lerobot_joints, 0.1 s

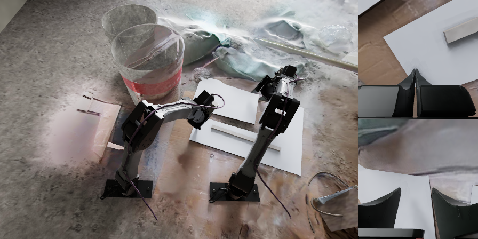R joints -28 141 119 -40 -27 12, 524 -411 31, 58 21 -79, -38 -78 -49, 58. L joints -45 115 81 -31 -1 -1, 311 -77 26, 30 -29 -91, -69 -72 0, 0. Camera -187 -4 896, 53 2 -85, 3 -100 -1
{"right_j1.pos": -28.0, "right_j2.pos": 141.0, "right_j3.pos": 119.0, "right_j4.pos": -40.1, "right_j5.pos": -27.2, "right_j6.pos": 12.0, "right_grip.pos": 67, "left_j1.pos": -44.9, "left_j2.pos": 115.2, "left_j3.pos": 80.5, "left_j4.pos": -30.7, "left_j5.pos": -0.7, "left_j6.pos": -0.7, "left_grip.pos": 0}

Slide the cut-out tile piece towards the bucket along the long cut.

{"right_j1.pos": -26.0, "right_j2.pos": 140.9, "right_j3.pos": 117.5, "right_j4.pos": -40.3, "right_j5.pos": -30.5, "right_j6.pos": 13.7, "right_grip.pos": 66, "left_j1.pos": -45.4, "left_j2.pos": 116.5, "left_j3.pos": 79.8, "left_j4.pos": -29.4, "left_j5.pos": 0.3, "left_j6.pos": -0.1, "left_grip.pos": 0}
